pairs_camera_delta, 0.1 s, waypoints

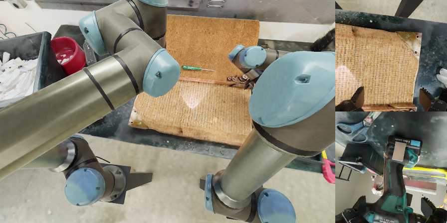R 530 -55 662, 75 66 5, 56 -68 48, 87. L -48 -134 584, -4 37 93, -99 -11 1, 87. Camera 766, -5 -38 -92

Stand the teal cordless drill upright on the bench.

done
